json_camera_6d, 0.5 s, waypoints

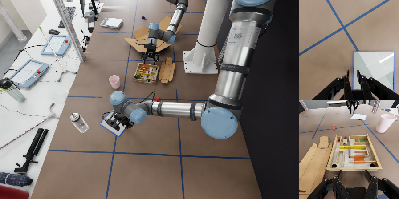R -2 -285 1426, -12 93 33, -98 -17 13, 79. L -151 167 1089, 1 57 82, -83 -45 32, 30. Camera 1020, -1 -57 -82
{"right": {"position": [-0.002, -0.285, 1.426], "rotation": [-0.177, 0.311, -0.934, -0.976, -0.174, 0.127], "gripper": 0.079}, "left": {"position": [-0.151, 0.167, 1.089], "rotation": [-0.550, 0.687, -0.474, -0.835, -0.448, 0.320], "gripper": 0.030}}

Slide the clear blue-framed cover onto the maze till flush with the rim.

{"right": {"position": [-0.002, -0.285, 1.426], "rotation": [-0.179, 0.311, -0.933, -0.976, -0.176, 0.129], "gripper": 0.080}, "left": {"position": [-0.151, 0.170, 1.098], "rotation": [-0.555, 0.685, -0.472, -0.832, -0.452, 0.322], "gripper": 0.030}}
